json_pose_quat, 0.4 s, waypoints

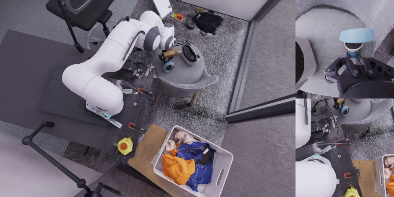R 249 527 -143, 14 -29 -95, -87 -49 2, 36. Camera 266 -134 1094, -7 24 -97, 96 26 0
{"arm": {"position": [0.249, 0.527, -0.143], "rotation": [0.090, 0.853, -0.496, 0.134], "gripper": 0.036}}

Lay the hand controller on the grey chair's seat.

{"arm": {"position": [0.252, 0.532, -0.158], "rotation": [0.078, 0.855, -0.494, 0.136], "gripper": 0.065}}
